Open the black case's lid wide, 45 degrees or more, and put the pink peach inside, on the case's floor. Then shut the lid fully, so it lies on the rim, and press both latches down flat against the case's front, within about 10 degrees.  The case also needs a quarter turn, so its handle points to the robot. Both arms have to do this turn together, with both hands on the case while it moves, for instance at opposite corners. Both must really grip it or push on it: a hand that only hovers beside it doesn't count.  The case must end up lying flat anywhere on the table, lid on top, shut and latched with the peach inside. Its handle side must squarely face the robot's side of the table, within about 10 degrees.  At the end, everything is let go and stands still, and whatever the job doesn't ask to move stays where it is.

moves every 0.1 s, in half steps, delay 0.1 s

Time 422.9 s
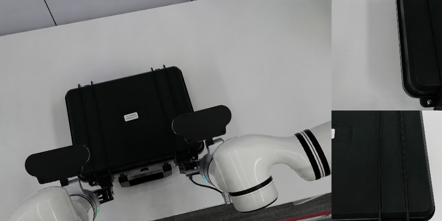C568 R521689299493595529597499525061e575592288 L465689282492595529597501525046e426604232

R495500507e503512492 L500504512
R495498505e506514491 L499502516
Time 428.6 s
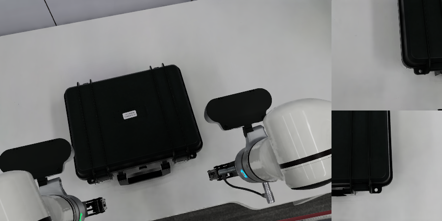C568 R535671290496599516597500525061e589586291 L465671271496598517597500525046e422600234

done
